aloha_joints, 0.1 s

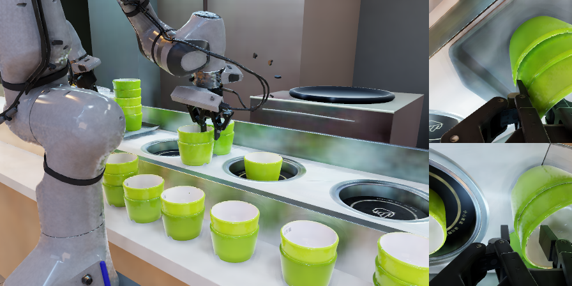R joints 2 -14 4 -151 26 154 -28, 484 -283 94, 29 21 -93, -21 97 15, 40. L joints -5 -17 -10 -155 -4 160 27, 472 232 102, 37 -7 -93, 60 78 18, 17. Camera -308 -920 345, 76 60 -27, 62 -79 0
[-0.095, -0.298, -0.169, -2.707, -0.076, 2.801, 0.473, 0.19, 0.037, -0.243, 0.070, -2.636, 0.459, 2.682, -0.481, 0.45]

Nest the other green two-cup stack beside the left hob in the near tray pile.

[-0.093, -0.306, -0.171, -2.719, -0.072, 2.813, 0.469, 0.00, 0.041, -0.231, 0.066, -2.631, 0.470, 2.691, -0.494, 0.46]
